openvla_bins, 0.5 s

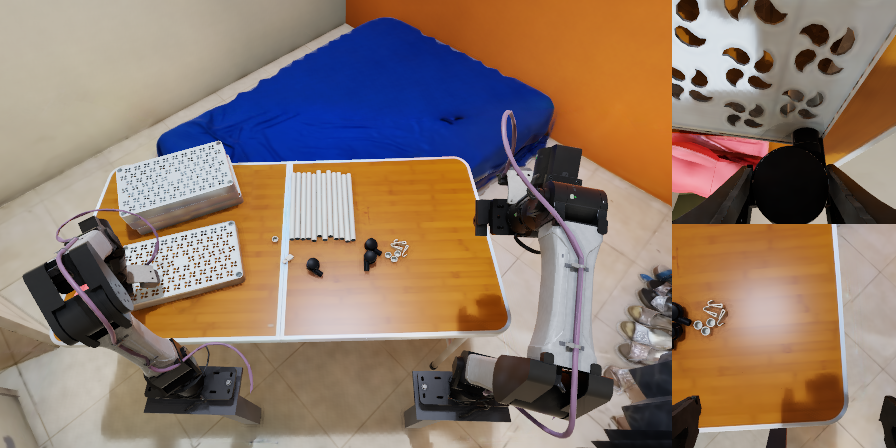R 334 -4 748, 2 8 100, 100 4 -2, 90. L -558 184 935, -34 64 69, 48 75 -46, 36. Camera 947, -1 -53 -85

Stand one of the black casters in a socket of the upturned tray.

128 128 128 128 128 128 255 134 128 134 122 124 135 0
